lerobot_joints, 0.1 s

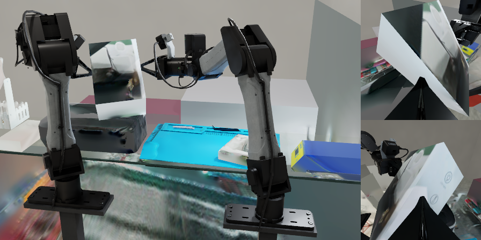R joints 32 111 79 26 -50 1, 382 145 274, 13 99 -7, 99 -13 -9, 0. L joints 37 84 72 -57 65 60, 329 307 264, 67 -64 -39, -65 -75 11, 0. Camera -841 -181 580, 92 16 -36, 17 -99 0
{"right_j1.pos": 32.2, "right_j2.pos": 110.9, "right_j3.pos": 78.7, "right_j4.pos": 26.3, "right_j5.pos": -50.2, "right_j6.pos": 0.6, "right_grip.pos": 0, "left_j1.pos": 37.0, "left_j2.pos": 84.5, "left_j3.pos": 72.4, "left_j4.pos": -57.3, "left_j5.pos": 65.4, "left_j6.pos": 60.3, "left_grip.pos": 0}

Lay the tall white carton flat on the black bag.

{"right_j1.pos": 37.7, "right_j2.pos": 115.2, "right_j3.pos": 86.1, "right_j4.pos": 25.8, "right_j5.pos": -55.7, "right_j6.pos": -0.3, "right_grip.pos": 0, "left_j1.pos": 44.3, "left_j2.pos": 84.4, "left_j3.pos": 76.3, "left_j4.pos": -64.7, "left_j5.pos": 72.8, "left_j6.pos": 70.7, "left_grip.pos": 0}
